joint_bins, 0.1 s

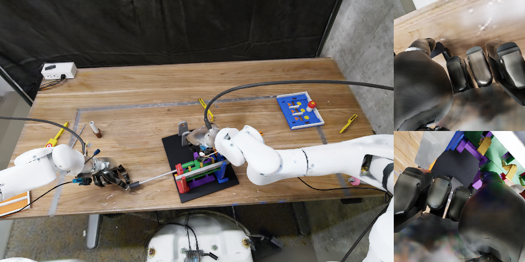R joints 4 -50 -90 -139 -34 -56 39, 438 -2 116, -9 5 -99, -97 -25 8, 17, tips -15 -152 237, -16 -178 238, 3 -143 142, 23 -147 143, 40 -148 124. L joints -23 83 115 -119 -29 24 -23, 379 243 34, -55 -47 -69, 67 24 -70, 16, tips -40 154 229, -41 179 230, -19 151 138, 1 153 133, 18 163 120. Camera 34 36 875, 55 -5 -83, -10 -100 0

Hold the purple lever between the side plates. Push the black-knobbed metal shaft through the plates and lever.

128 128 128 128 128 128 128 0 128 128 128 128 128 128 128 128 128 128 128 128 128 128 128 128 127 128 128 127 130 129 0 128 128 128 128 128 128 128 128 128 128 128 128 128 128 128
